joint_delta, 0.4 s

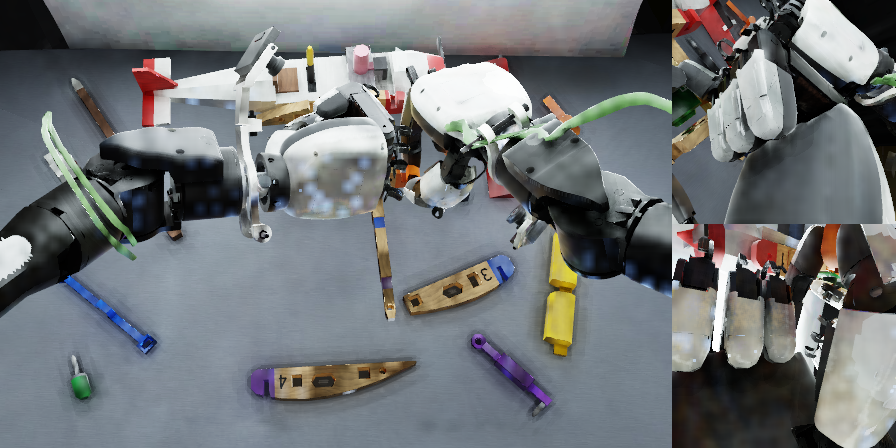R joints -25 -79 79 82 23 -126, 532 -23 106, -6 71 -70, -99 -11 -3, 10, tips 39 89 67, 40 55 72, 25 72 4, 40 72 -9, 54 69 -26. L joints 28 -81 95 -103 45 -111, 575 47 130, 50 -11 -86, -16 -99 3, 14, tips 31 -88 67, 31 -49 67, 17 -69 6, 31 -69 -8, 46 -70 -20. Camera 169 52 745, 44 0 -90, 0 -100 0

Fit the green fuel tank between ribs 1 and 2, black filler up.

R500500500500500500490t500500500i500500500 L498494513505506494486
